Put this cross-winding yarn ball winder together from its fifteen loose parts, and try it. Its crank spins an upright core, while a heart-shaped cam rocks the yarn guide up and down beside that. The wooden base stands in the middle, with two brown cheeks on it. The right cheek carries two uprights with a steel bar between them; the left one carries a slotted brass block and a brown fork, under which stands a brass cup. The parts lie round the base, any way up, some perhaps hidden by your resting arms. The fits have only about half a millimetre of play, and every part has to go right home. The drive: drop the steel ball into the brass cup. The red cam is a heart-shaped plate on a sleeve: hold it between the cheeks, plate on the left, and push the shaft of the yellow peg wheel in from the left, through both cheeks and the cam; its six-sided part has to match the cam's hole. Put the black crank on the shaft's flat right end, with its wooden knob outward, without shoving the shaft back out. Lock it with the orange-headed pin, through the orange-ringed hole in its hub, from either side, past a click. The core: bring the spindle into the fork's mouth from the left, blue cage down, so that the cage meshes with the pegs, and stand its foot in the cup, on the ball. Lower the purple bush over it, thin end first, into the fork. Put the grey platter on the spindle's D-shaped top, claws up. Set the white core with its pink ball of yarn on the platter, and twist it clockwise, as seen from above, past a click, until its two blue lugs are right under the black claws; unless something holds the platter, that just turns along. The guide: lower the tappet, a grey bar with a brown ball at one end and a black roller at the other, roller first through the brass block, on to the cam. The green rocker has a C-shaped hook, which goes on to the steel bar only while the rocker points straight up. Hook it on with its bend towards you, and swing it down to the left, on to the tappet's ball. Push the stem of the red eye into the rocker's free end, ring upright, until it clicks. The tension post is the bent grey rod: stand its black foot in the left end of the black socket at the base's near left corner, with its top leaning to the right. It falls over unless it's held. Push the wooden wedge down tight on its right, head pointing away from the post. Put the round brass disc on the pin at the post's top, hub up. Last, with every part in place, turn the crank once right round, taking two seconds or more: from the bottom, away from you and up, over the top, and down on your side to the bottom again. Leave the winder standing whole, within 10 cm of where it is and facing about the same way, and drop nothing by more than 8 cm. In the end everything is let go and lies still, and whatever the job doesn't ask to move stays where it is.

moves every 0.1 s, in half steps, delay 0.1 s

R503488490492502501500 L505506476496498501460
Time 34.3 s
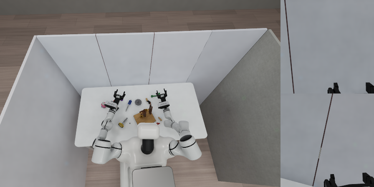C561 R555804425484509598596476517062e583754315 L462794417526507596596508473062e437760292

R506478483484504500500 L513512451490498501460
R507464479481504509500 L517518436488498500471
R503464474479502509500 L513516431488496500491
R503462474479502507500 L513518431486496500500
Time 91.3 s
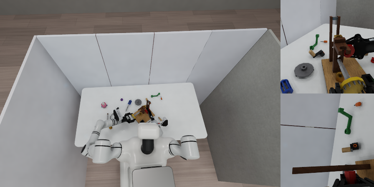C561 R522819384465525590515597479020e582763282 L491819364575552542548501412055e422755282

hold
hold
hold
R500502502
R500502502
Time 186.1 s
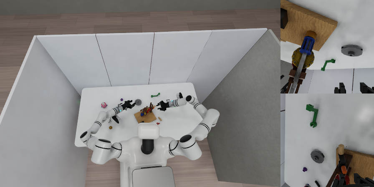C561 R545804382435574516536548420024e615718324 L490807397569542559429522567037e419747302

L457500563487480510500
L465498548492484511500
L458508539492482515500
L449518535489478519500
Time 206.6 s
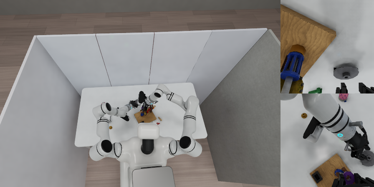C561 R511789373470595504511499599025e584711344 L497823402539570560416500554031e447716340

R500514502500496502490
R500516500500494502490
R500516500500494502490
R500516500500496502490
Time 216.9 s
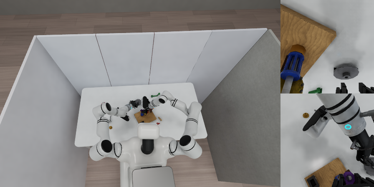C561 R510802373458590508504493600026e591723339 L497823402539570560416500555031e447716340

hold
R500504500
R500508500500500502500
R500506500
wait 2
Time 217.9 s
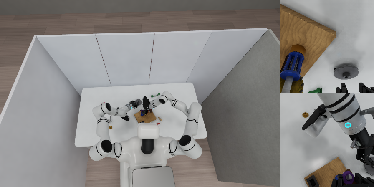C561 R511804374457590508504494600034e592724338 L497823402539570560416500555031e447716340

hold
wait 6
L507514509
L512528518
L509522511
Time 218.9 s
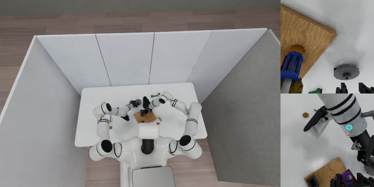C561 R510803374457590508504494600038e592724338 L498826404539570560416500555031e448719339

L507518511
L510518515
L508520517
L505514509
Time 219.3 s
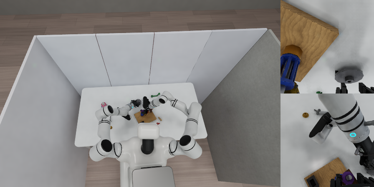C561 R510803373457590508504494600038e592724338 L500829407539570559417500555031e450724337

L503512506
L505510509
L503508506
L501508506
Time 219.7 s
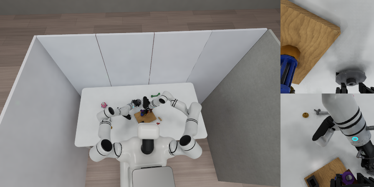C561 R510803373457590508504494600038e592724338 L501831408539570560416500555031e451727336

L503510508
L503512510
L501508504
L500504500
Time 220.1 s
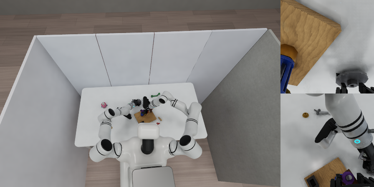C561 R510803373457590508504494600038e592724338 L502833410539570560416500555031e451730335

hold
L500500502502498500469
L498500502502498500469
L502500500500502500482
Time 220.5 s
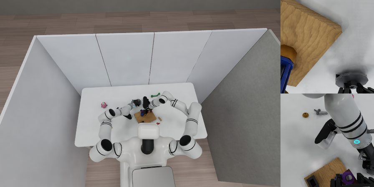C561 R510803373457590508504494600038e592724338 L501833410539570560416500554019e452731334

L500500500500500500482
L494500503500496500482
hold
hold
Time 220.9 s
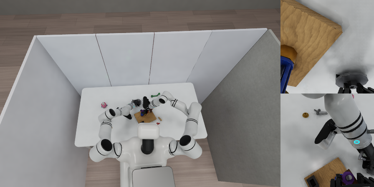C561 R510803373457590508504494600038e592724338 L501833410539570560416500554019e452731335

hold
hold
hold
R506488499 L500490500
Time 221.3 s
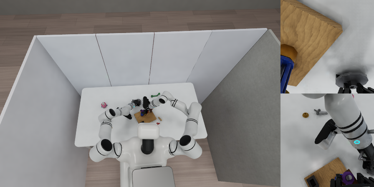C561 R510803373457590508504494600038e592723338 L502833410539570560416500554019e452729335

R513476496500500502500 L502478500
R518468498 L499460506
R522468499 L497448506
R525454497504500503500 L498434502495498495490
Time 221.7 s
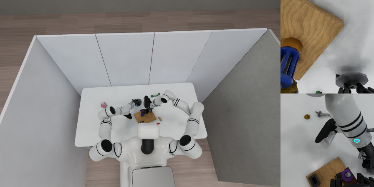C561 R513798373457590507504494600038e595721338 L502828409539570560416501553019e452724338

R529442496505500505500 L497424496487494488490
R523442497513496510480 L495422491483488479490
R516446500518494515480 L494428487479486477490
R512450498521490521488 L490434485475486474490
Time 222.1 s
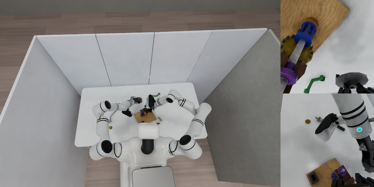C561 R517787372452587512503488599026e604717334 L502814406543572554414516548019e446710340

R512450498525490524500 L490434485475484474490
R515462496525492524500 L486444484475484474490
R513470496525492526500 L492448483475486474490
R515482496525494526500 L486456484475484474490
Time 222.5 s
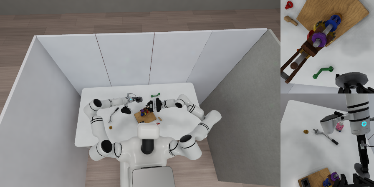C561 R519777371434572523497467594019e616721320 L502801402553572544415543532019e433703338

R514486498525494524500 L490460483475484474490
R513492496523492525500 L489468480473484474490
R512494500523494525500 L491470481475486474490
R518500504521498525500 L488472484475484476490
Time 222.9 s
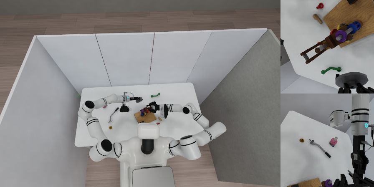C561 R521775369421554530497449586019e620731304 L502793397563569537423563514019e425703334

R516498502521494525500 L488474484475484476490
R518502500521494525500 L490474485475484474490e465526475
R518500502521496525500e454564453 L490474485473484474490e463532473
R516502500519496525500 L488476482475484474490
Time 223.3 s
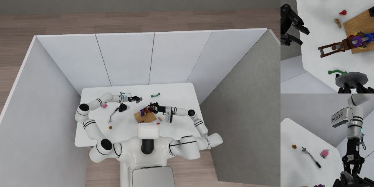C561 R523773369412536531501435576019e616742294 L501788393570564532434575495019e419705330

R516498500519494525500 L490476483475484474490
R514502500515494520500 L490476483475484474490
R512504502512496516500 L490474483475484476490
R506502501505500509500 L490474483473486476490
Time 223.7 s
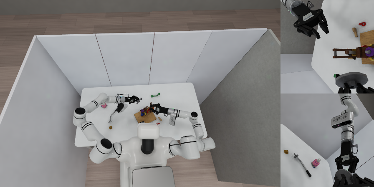C561 R525773368406517530508425565019e609750291 L501783389578555529451583473019e414710326

R504504503 L492472481475486474490e476538469
L490474485475484474490e473544462
L495478479477486475490
L498488486486492484490
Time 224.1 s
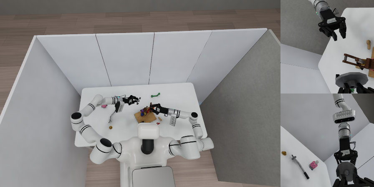C561 R525773368406514530509424564019e607751291 L500777385584546528470584454019e410715320

L498490488487494488490
L497486490486492486490
L497486490488494486490e491526477
L495488491489494488490e491528477
